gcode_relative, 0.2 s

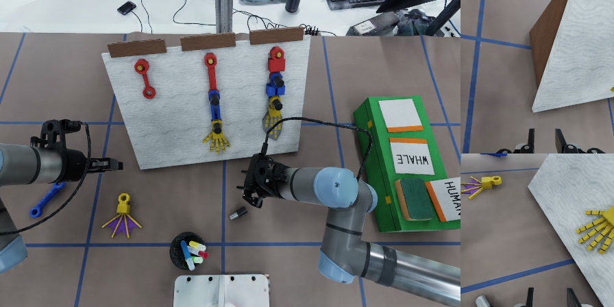R 379 -67 76, 25 53 -81, 95 -30 9, 44. L 409 290 131, 26 -36 -89, -3 -93 37, 29. Camera 199 -14 797, 34 -2 -94, -1 -100 2

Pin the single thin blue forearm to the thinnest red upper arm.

T1 G91 G1 X-16.4 Y-14.2 Z-9.7 A0.8 B1.9 C15.0 S43.3
T2 G91 G1 X-17.1 Y50.5 Z-11.1 A4.9 B-0.1 C-6.2 S29.0
